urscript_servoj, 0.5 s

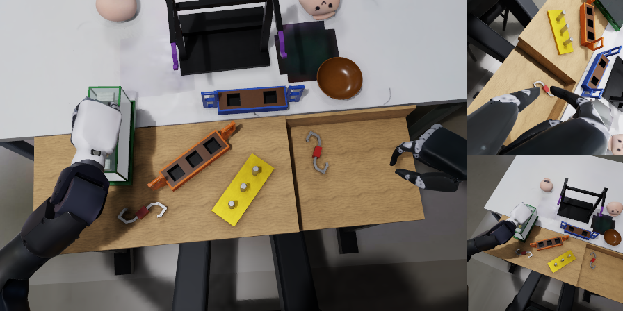R joints -53 -88 72 -13 23 -24 0, 368 -276 231, 1 60 -80, 76 51 40, 12, tips -3 100 166, -4 132 182, -15 93 120, -33 96 122, -55 97 120. L joints -46 49 -37 -20 64 11 -61, 506 261 167, 28 42 -86, 88 -47 6, 60, tips -2 100 161, -2 182 165, 8 104 106, 27 105 107, 46 109 109. Camera 223 20 1014, 23 -2 -97, -7 -100 0
servoj([-0.9327, -1.5372, 1.2552, -0.2290, 0.4001, -0.4211, -0.0010]) # right
rq_move(219) # right
set_thumb([-0.003, 0.100, 0.166]) # right
set_index([-0.004, 0.132, 0.182]) # right
set_middle([-0.015, 0.093, 0.120]) # right
set_ring([-0.033, 0.096, 0.122]) # right
set_little([-0.055, 0.097, 0.120]) # right
servoj([-0.8087, 0.8554, -0.6515, -0.3514, 1.1101, 0.1867, -1.0592]) # left
rq_move(85) # left
set_thumb([-0.002, 0.100, 0.161]) # left
set_index([-0.002, 0.182, 0.165]) # left
set_middle([0.008, 0.104, 0.106]) # left
set_ring([0.027, 0.105, 0.107]) # left
set_little([0.046, 0.109, 0.109]) # left

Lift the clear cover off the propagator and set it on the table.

servoj([-0.9327, -1.5389, 1.2555, -0.2250, 0.4030, -0.4269, 0.0006]) # right
rq_move(202) # right
set_index([-0.004, 0.131, 0.182]) # right
servoj([-0.7746, 0.8543, -0.6489, -0.3247, 1.1208, 0.1680, -1.0046]) # left
rq_move(69) # left
set_index([-0.002, 0.181, 0.165]) # left
